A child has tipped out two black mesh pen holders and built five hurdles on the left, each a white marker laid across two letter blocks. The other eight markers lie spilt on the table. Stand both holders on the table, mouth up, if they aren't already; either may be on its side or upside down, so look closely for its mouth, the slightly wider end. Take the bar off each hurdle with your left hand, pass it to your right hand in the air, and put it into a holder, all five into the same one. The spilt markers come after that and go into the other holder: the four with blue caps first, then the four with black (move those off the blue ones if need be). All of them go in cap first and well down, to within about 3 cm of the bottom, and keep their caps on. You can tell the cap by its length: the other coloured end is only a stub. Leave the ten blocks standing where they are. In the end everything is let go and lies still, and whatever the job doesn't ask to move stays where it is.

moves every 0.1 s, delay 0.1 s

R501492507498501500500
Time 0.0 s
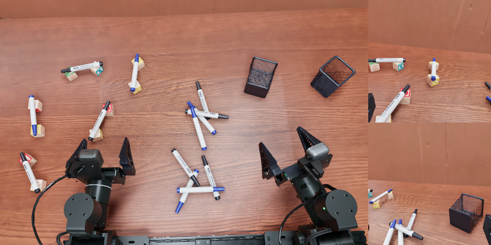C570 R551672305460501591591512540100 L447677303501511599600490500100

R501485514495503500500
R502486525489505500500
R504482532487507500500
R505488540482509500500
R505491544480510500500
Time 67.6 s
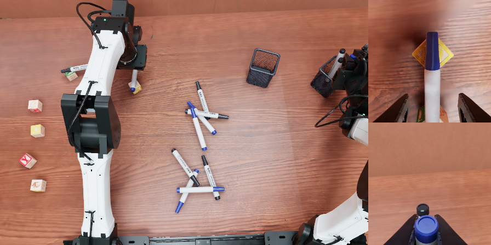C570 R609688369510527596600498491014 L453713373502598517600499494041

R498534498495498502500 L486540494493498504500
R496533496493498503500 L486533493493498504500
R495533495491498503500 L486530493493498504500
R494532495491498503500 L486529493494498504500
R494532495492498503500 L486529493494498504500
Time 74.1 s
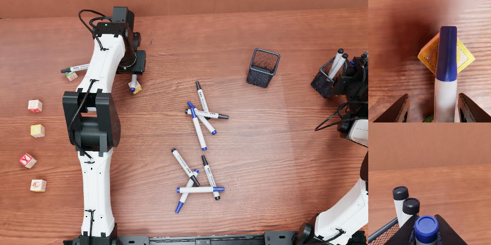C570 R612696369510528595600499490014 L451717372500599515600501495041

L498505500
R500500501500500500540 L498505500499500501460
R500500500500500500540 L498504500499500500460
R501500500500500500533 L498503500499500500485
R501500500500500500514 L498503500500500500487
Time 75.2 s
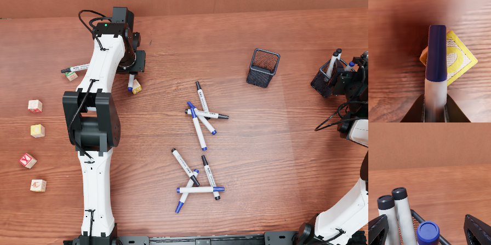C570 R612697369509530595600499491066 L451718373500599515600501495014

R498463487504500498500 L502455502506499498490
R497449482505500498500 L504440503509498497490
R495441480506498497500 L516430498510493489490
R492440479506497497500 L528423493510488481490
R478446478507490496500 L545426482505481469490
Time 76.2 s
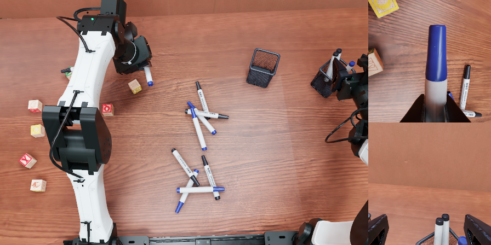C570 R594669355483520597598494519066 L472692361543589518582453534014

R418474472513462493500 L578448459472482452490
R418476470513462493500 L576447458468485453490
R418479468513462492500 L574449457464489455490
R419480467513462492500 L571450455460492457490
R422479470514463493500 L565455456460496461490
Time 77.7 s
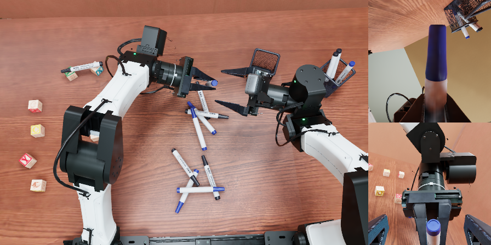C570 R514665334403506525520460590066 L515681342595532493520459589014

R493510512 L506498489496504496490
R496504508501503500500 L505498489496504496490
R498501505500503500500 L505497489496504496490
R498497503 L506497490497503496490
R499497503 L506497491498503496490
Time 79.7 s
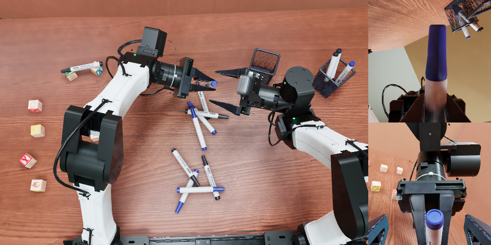C570 R513668337404507527522460589066 L515682341595531493520460589014

R500497500 L505496490497503497490
R500497500 L505496490497503497490
R500497500 L505496490497503496490
R500498500 L505496490497503496490
R500498500 L505496490497503497490
R500498500 L505496490497504497490
R500498500 L505496490497504497490
R500498500 L506495492498503496490
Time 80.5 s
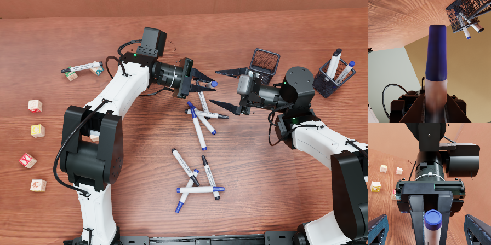C570 R513668337404507527522460589066 L515682341595532492521462590014

R500498500 L506494494500503496490
R500498500 L506495493499503496490
R500498500 L506495491498503496490
L506495491498503496490
R500498500 L506496491497503496490
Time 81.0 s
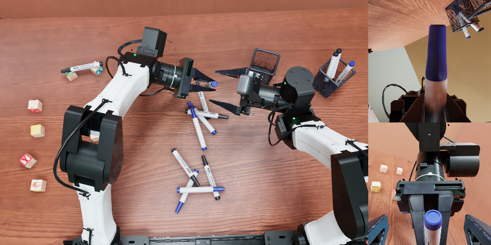C570 R513668337404507527522461589066 L515682341595531492520460589014

L505496490497503496490
L505496490497503496490
R498500502 L505496490497504497490
R497503504 L505496490497504497490
R495506507 L506495491498503496490
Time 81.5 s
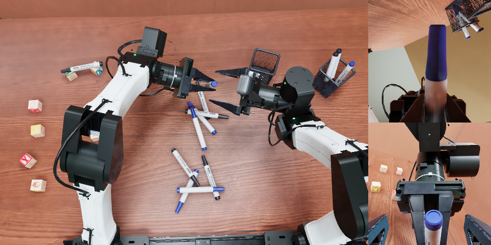C570 R512668337404506527522459589066 L515682341595532492521462590014

R494511509 L506494494500503496490
R494515510 L506495492499503496490
R494516510 L506495491498503496490
R496511507 L505496491497503496490
R498508505 L505496490497503497490
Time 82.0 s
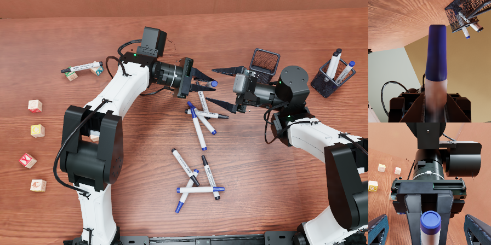C570 R510670339404506527522459589066 L515682342595531493520460589014

R499506504 L505496490497503497490
R499506504 L505496490497503496490
R499507503 L505496490497503497490
R499507503 L505496490497503497490
R499507503 L505496490497503496490
R499508503 L505496490497503497490
R499507503 L505496490497503497490
R499507503 L505496490497503496490
R499507503 L505496490497503496490
R499507503 L505496490497503497490
R499507503 L505496490497504497490
R499507502 L505496490497504497490
R500504501 L506495492498503496490
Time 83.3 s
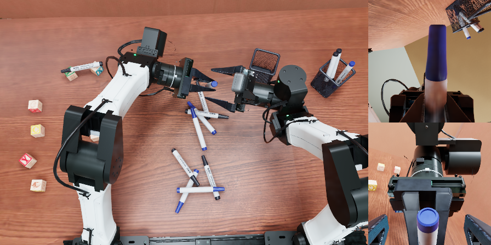C570 R510671340404506527522460589066 L515682341595532492521462590014

L506494494500503496490
L506495493499503496490
L506495491498503496490
L506495491498503496490
L506495491498503496490
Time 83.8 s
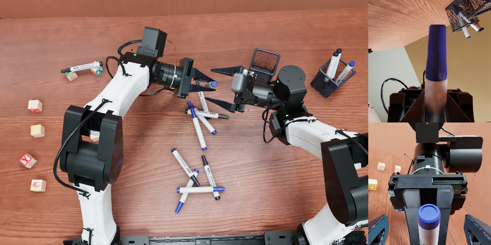C570 R510672340404506527522460589066 L515682341595531493520460589014

L505496490497503496490
L505496490497503497490
L505496490497503497490
L505496490497503497490
L505496490497503497490
R500500500500500500460 L505496490497503497490
R500500500500500500460 L505496490497503497490
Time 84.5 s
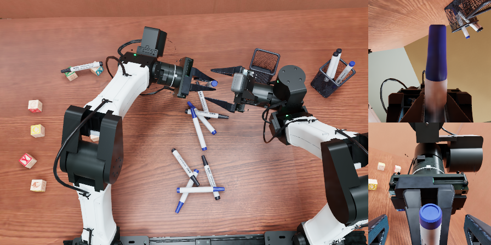C570 R510672340404506527522460589036 L515682341595531493520460589014

R499500500500500500460 L505496490497503497490
R499500500500500500474 L505496490497503497490
R499500500500500500487 L504497493498503497490
R499500500500499500488 L504497493498503497490
R500500500500500500488 L504496494499502497490
L504496494499502497490
L504497493498502497490
L503496493498503497490
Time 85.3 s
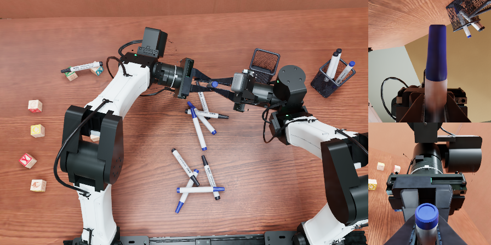C570 R510672340404506527523461589014 L515682341595531492520461590014

L504496493498503497490
L504495494499503497490
L504495495500503497490
L504495495500503497490
R500499500501500500506 L504495495500503497528
L504495495500503497528
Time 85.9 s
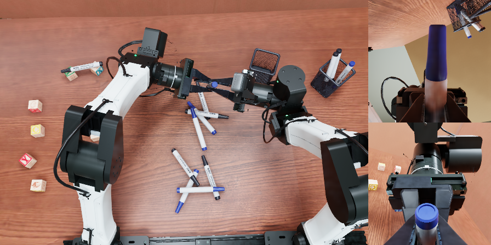C570 R510672340404506527523461589014 L515682340595530490521463590031

L504495496501502497519
L503496499502501498500
L501497500
L501498499
L501498499
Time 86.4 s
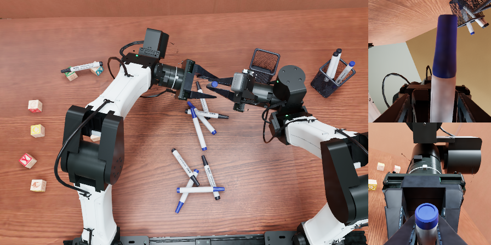C570 R510672340404506527523461589014 L516681339595529489521462590040

L501498499
R507496498502500500500 L493494504502501499500
R514492495503500500500 L485490508503501499500
R526491494501503501500 L471487514506499500500
R538489494500506501500 L458487521509497502500
R552483498495515502500 L441487525511491509500
R558477501491522504500 L432488530515488516500
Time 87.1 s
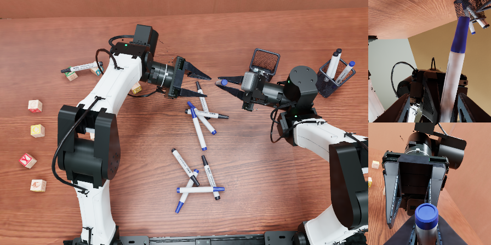C570 R523668341408506538533460586014 L502677341594533492519469593040

R565473504487529506500 L425495531513484525500
R571473510485535507500 L420497532512482531500
R576471516485539508500 L416498530510480534500
R579468520488540508500 L413498530509479536500
R582472521488541508500 L411505529505478537500
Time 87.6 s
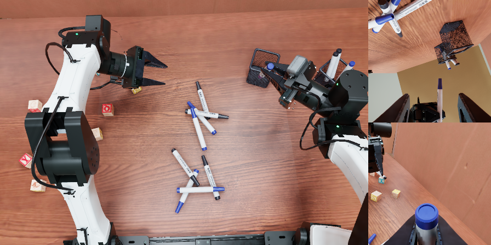C570 R552657347433511573570478568014 L472681351576563515508468595040

R584473521489542508500 L409513529502476537500
R586483521487542508500 L407514528501475537500
R588492521486543508500 L405515526500475537500
R589497520487543507500 L404516529501475538500
R589501520487543507500 L403521528500474538500
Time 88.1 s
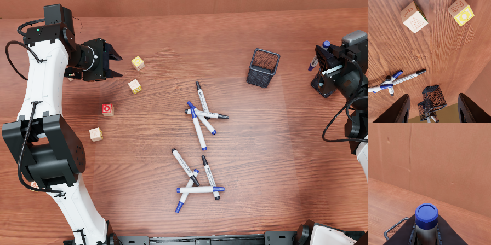C570 R581653356473524593595492530014 L444685359542585531495468595040

R579514518488538507500 L408530524497474535500
R568522516489534506500 L412533519496475533500
R547529515492524505500 L428533517497480527500
R532530515495516504500 L443531515498485521500
R520524513498510503500 L461528510497490514500
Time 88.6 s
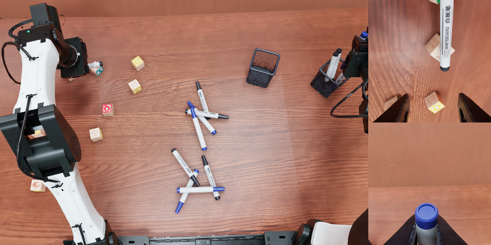C570 R602662364506537593600498495014 L419699367505594533484468593040

R513518512499506503500 L472527506497493510500
R508512506499504503500 L478516504499494508500
R505510501499502503500 L481507503499495506500
R503504499 L484504499499496505500
R502503499 L485504499499497505500
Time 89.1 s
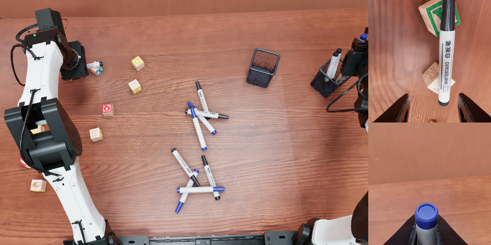C570 R605667367509538592600498491014 L416705369500595532482468593040

R502504499 L485504499498497505500
R502504499 L485504499498497505500
R501504499 L484500500500497505500
R502504499 L484496500500497505500
R502504499 L485496500500497505500
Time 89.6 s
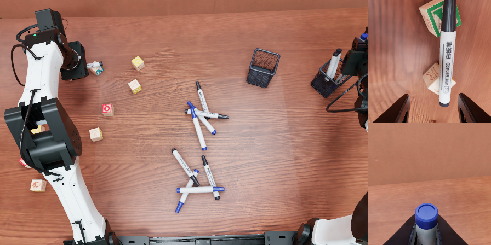C570 R605667367509538592600499490014 L416705369500595532482469593040

R501504499 L485496500500497505500
R502504499 L485496500500497505500
R502504499 L485496500500497505500
R502504499 L484496500500497505500
R502504499 L485496500500497505500
R502504499 L486496501501497504500
R502503499 L488496501501497504500
R502503499 L488496501501497504500
R502502499 L489496501500498504500
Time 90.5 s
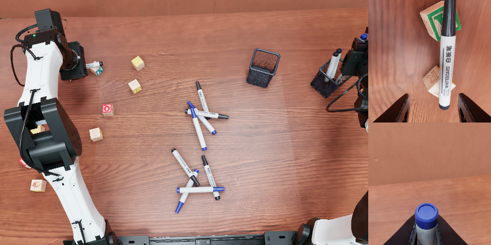C570 R605668367509538592599500490014 L415705368498595532482469593040

R501502499 L489496501501498503500
R501502499 L489496501501498503500
R501502499 L489496501501498503500
R501502499 L489496501501498503500
R501502499 L490496501501498503500
R501502499 L490496501501498503500
R501502499 L491496501501498503500
R501502499 L492496502501498503500
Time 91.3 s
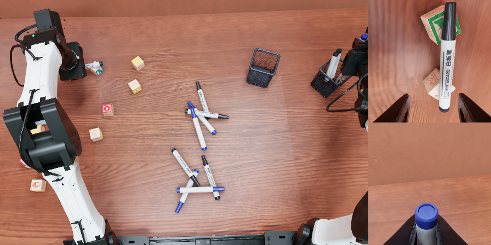C570 R605668367510538592599500490014 L414705368497595531481469593040

R500502499 L493496502501498503500
R500502499 L493496502
R500502499 L493496502
R500502499 L493496502
R499502499 L494496502
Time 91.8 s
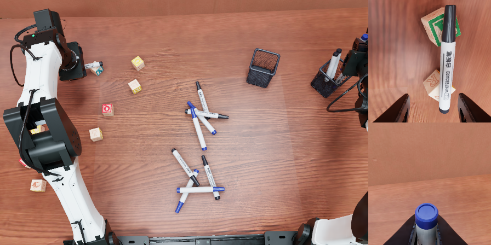C570 R606668367510538592599500489014 L414706368497595531481469593040

R499502499 L494496502
R499502499 L495496502
R499502499 L496496502
R499502499 L497496502
L497496503
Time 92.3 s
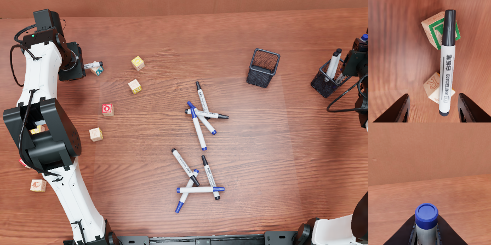C570 R606668366510538592599500489014 L413706368495595531481469593040

L497496502
L497496502
L497496502
L497496502
R500507501 L494499509503500501500
R500516502 L490501517504499501500
R499530502498500500500 L490510518
